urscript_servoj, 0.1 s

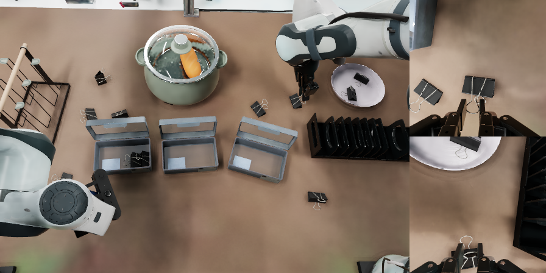R joints 34 40 -17 -98 3 119 95, 564 -372 39, -25 -23 -94, -94 -16 29, 22. L joints -10 -3 -50 -166 35 150 -28, 185 308 47, 19 29 -94, -87 -39 -29, 21. Camera -8 2 863, 45 -4 -89, -2 -100 4
servoj([0.5959, 0.6994, -0.3031, -1.7067, 0.0500, 2.0760, 1.6572]) # right
rq_move(192) # right
servoj([-0.1770, -0.0451, -0.8692, -2.8920, 0.6166, 2.6186, -0.4842]) # left
rq_move(194) # left

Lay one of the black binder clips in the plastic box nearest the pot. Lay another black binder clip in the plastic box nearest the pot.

servoj([0.5950, 0.7020, -0.3017, -1.7012, 0.0504, 2.0722, 1.6574]) # right
rq_move(255) # right
servoj([-0.1992, -0.0813, -0.8699, -2.8990, 0.5388, 2.6131, -0.4267]) # left
rq_move(254) # left
